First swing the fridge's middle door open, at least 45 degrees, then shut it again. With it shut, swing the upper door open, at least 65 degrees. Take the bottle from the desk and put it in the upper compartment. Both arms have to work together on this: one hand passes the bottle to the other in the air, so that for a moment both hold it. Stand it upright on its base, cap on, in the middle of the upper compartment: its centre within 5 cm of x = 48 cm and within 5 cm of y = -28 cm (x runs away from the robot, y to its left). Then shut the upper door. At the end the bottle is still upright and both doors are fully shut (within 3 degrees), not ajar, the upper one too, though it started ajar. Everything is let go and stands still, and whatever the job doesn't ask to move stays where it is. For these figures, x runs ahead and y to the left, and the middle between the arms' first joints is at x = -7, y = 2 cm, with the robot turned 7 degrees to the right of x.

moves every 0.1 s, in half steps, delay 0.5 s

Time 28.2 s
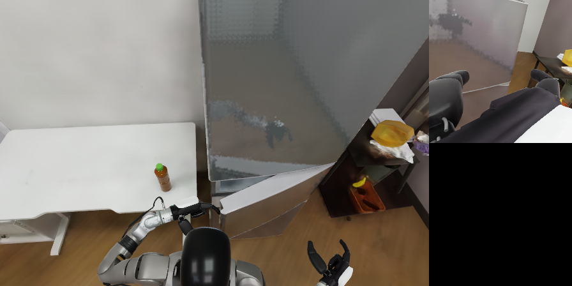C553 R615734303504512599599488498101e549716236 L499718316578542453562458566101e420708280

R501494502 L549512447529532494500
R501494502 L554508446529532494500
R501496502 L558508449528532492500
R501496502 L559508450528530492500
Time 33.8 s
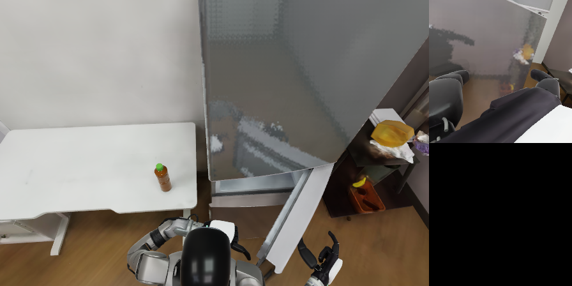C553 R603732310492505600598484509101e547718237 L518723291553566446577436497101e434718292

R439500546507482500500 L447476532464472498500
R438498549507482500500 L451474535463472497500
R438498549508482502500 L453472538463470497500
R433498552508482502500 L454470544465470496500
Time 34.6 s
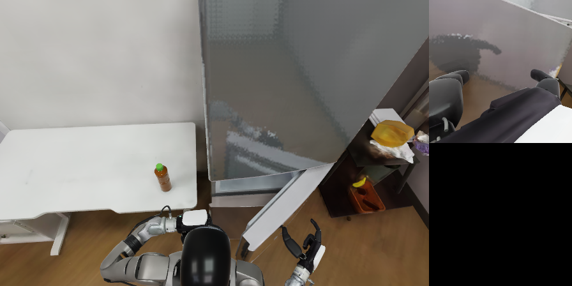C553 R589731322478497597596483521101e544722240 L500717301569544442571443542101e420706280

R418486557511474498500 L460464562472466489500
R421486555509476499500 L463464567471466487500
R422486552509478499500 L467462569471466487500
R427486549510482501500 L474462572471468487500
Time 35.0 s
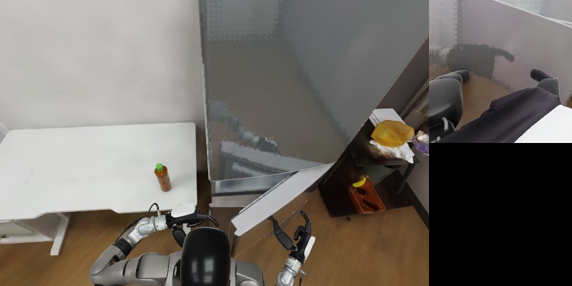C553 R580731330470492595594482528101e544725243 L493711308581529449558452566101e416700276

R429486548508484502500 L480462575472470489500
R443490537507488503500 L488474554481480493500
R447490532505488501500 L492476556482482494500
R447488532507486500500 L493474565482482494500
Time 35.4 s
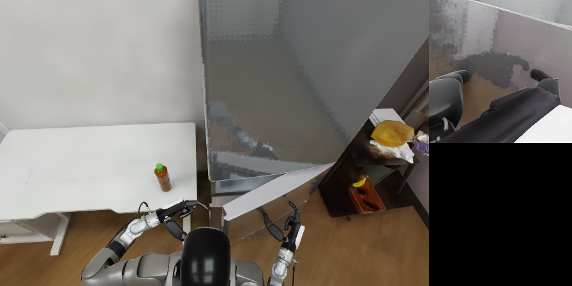C553 R570728337460487591591480537101e543728247 L487705319592513463539462584101e414695274

R449488531507488500500 L493472570480482494500
R450488533507488500500 L492476572479482492500
R453490531505488501500 L492478575477482493500
R456490531504488500500 L490478581478482495500
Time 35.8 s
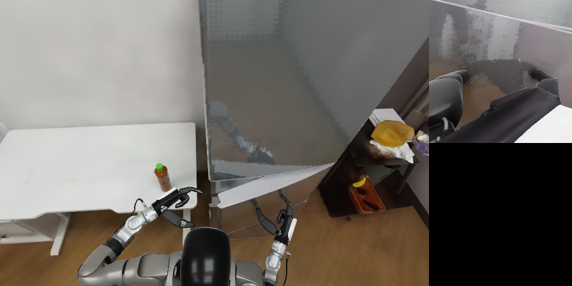C553 R564727343458483589590480539101e542730250 L485700330597501476523472593101e414691275

R456490536505488501500 L488480584478480495500
R457490540505488501500 L488478584477480493500
R457490545505488501500 L487478587477478493500
R461492533504488500500 L487488559486484497500
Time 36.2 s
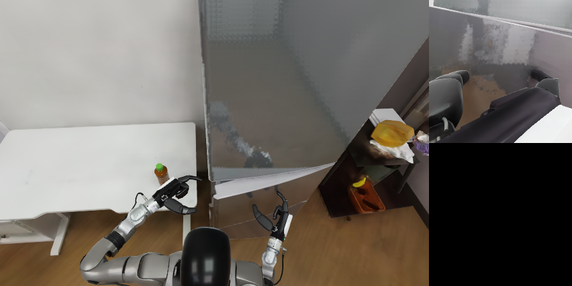C553 R560726346456480588589479540101e541732253 L485693342599491486512483598101e414691280

R459492544505488501500 L494492544493488500500
R455492557505488501500 L504490533498490501500
R455490565507488503500 L528486530502492503500
R454490559505486501500 L543492525503492505500
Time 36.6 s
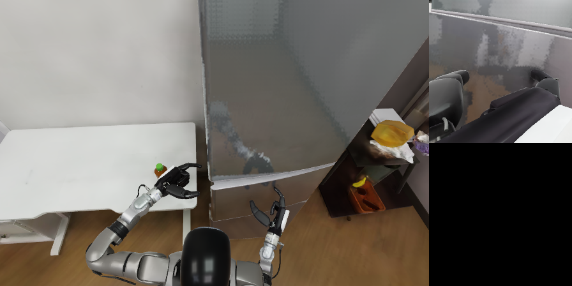C553 R558725351454478586588479542101e541733257 L486689355599484497502496600101e415691287

R455494534505488501500 L553494517504494507500
R456494520507488500500 L552496513506496506500
R454492502507488500500 L538496512506496506500
R452492487506486499500 L526494512508496505500
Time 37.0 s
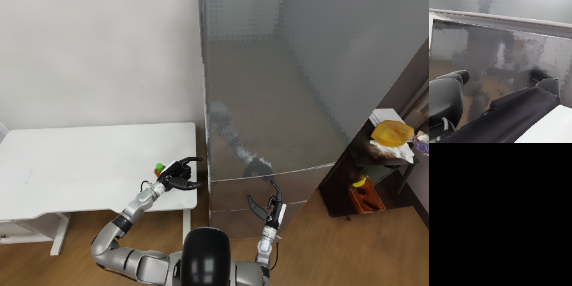C553 R556724358453475585588480543101e541734263 L488688361598481504497502600101e417693293

R455490488506486499500 L511492510509496506500
R463480485509490499500 L502490508509496506500
R466482486507490500500 L497488507509496504500
R469486484507490500500 L497484507509496504500
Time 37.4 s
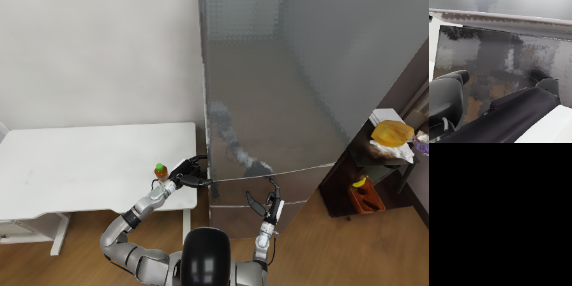C553 R555725360453472584588480542101e540735266 L499688362598481504497504600101e421696299

R469484488507490500500 L497482507509496504500
R470482490508492502500 L495484508509496504500
R473486491505492501500 L495484508508496502500
R473484491505492501500 L495484508508498502500
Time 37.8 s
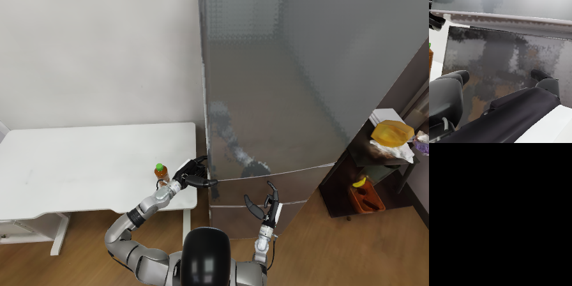C553 R553726356451472583587479545101e540735264 L501689363598483505496505600101e423697301

R473486491505492501500 L497484507508498502500
R473486498507492500500 L495484508508498502500
R474484504507492500500 L494484509510496501500
R474488507505492501500 L491484508511496503500
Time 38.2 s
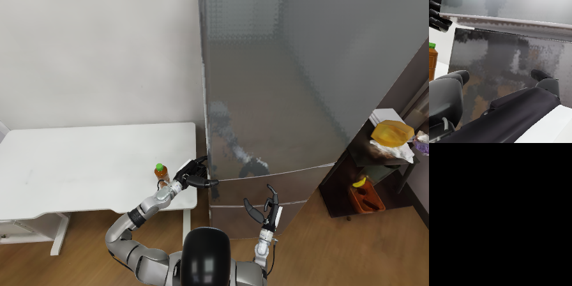C553 R552726352450472582587479545101e539734261 L502689363598483505496504600101e423697301

R475490508504492502500 L489482509511496503500
R475490508504492502500 L489482509511496503500
R475490508504492502500 L489482509508496502500
R475490508504492502500 L489482509508496502500
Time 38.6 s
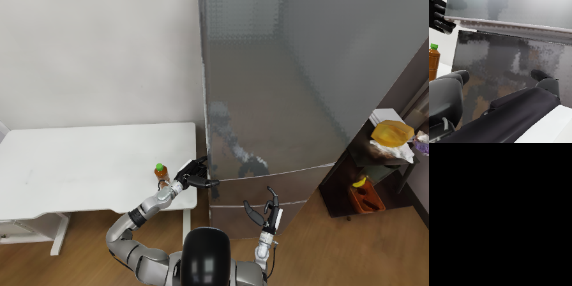C553 R552725350450471582587478545101e539734259 L503689362598483505496505600101e423697302

R475488508504492502500 L489482509508496502500
R480490505503494501500 L489482509511496503500
R483492506 L489482509511498503500
R483496506 L491484508510498501500
R483496506 L491484508508498502500
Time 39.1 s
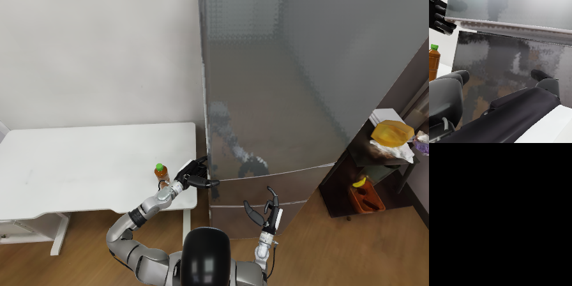C553 R551725350450470581586478546101e539734259 L503689362598483505496504600101e423697302

R483496506 L491484508508496502500
R484496508 L492486507507496500500
R484496505 L492486507507496500500
R484498505 L492486507507498500500
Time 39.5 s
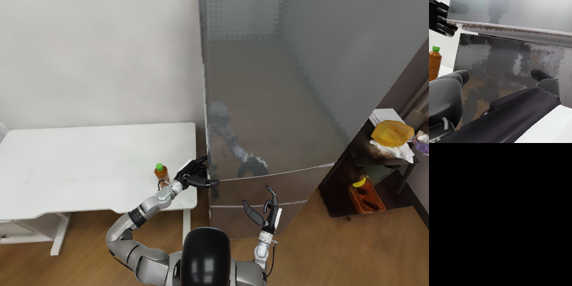C553 R551724350449470581586478546101e539734259 L503689362598483505496504600101e423697302

R484496505 L492486507507498500500
R484496505 L492486507507498500500
R483496506 L491486508507496500500
R483496506 L491486508507496500500
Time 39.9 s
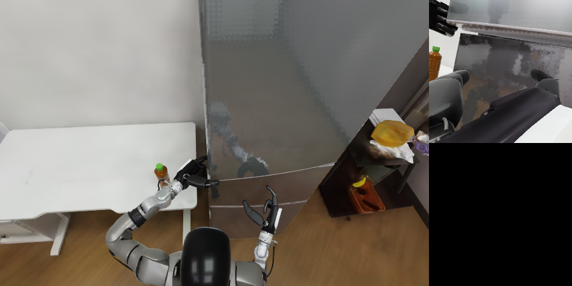C553 R551724350449470581586478546101e539734259 L503689362598483505496503600101e423697302

R473494505504494500500 L493486488507500503500
R461492505507492500500 L492486467507502503500
R455490504509492499500 L496488447507506503500
R448488503508490498500 L498488438505508501500
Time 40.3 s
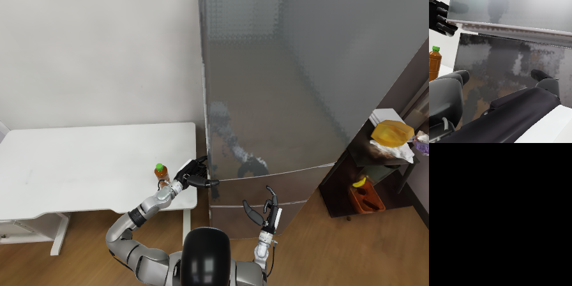C553 R551724350449470581586478546101e539734259 L503689362599483505496503600101e423697301

R448486503508490498500 L501490429507516496500
R448484503509490499500 L503492421506522491500
R451482504509490499500 L504496418510524489500
R451482504509490499500 L505496415511526491500
R458486504506492499500 L506494440510518494500
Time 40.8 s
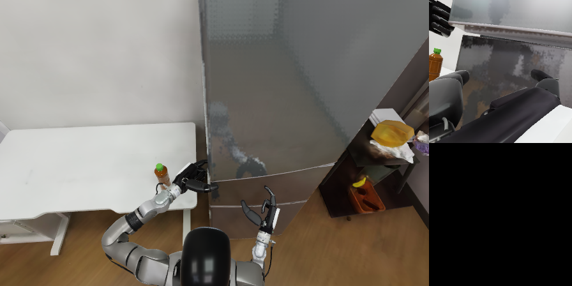C553 R547724350449467579586478546101e537735260 L502690355599486503498503600101e420696297

R461486505507492500500 L508496439509520495500
R459484506507492500500 L511500433508522493500
R461484505507492500500 L511502437506520494500
R459486506504492500500 L518502429507524496500
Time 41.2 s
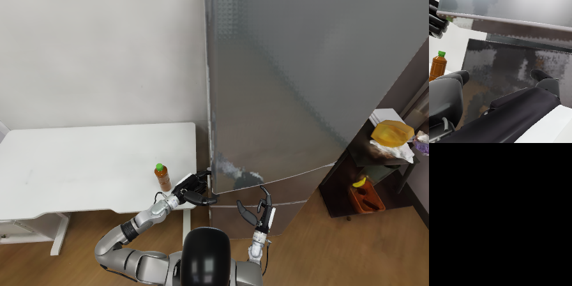C553 R543723350447465577585476547101e535735260 L502691341597479490511504599101e417697290

R457482507506490499500 L521504422503526498500
R459482506507492500500 L517504436503522498500
R459482509507492500500 L521504431503524501500
R456480508507492500500 L526504428503524501500
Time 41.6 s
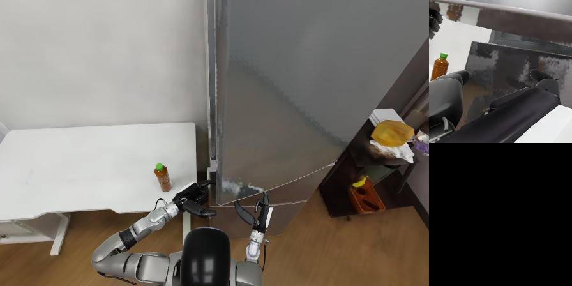C553 R540722350447463576585476548101e534735261 L504692331595475479522502598101e416698285

R460482508506490499500 L520506444501518502500
R459470509511490495500 L525508438501520502500
R452458513515490493500 L529506436501522502500
R447438516522492487500 L532508434501522502500
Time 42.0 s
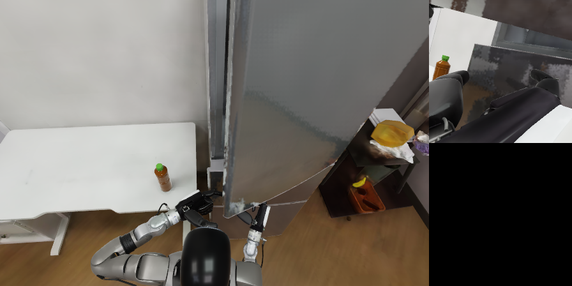C553 R537721351446462575584475548101e533736261 L507692321591474467534501594101e416699283

R443424518524492481500 L532508436499522503500
R452440513518492484500 L520508455499516503500e505502516
R460438510518494487500 L495514489499504503500e493486497
R462428511522496487500 L475520513499496503500
